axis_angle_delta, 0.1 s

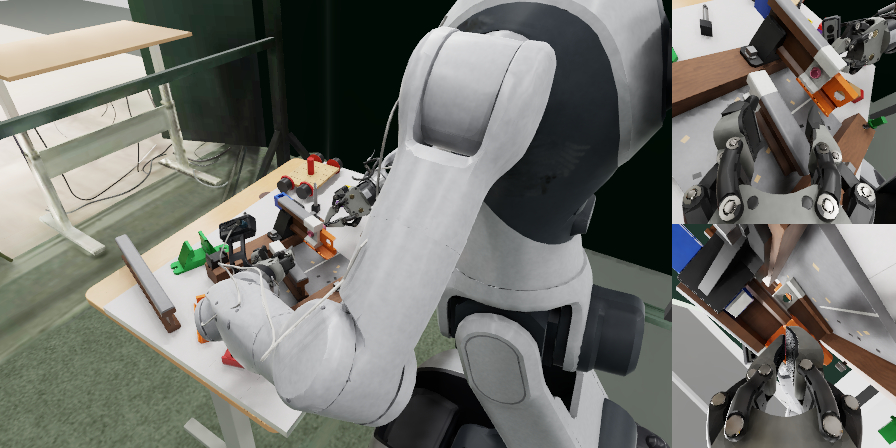R 357 -9 86, 46 79 -41, -70 3 -72, 0. L 363 151 103, 37 -87 -31, -78 -48 41, 45. Camera -114 660 698, 44 -67 -60, -83 -55 0

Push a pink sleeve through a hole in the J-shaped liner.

right position: 0.1 0.4 0.0; rotation: 0.72 0.23 0.66 0.2
left position: 0.0 0.0 0.0; gripper: 4.5
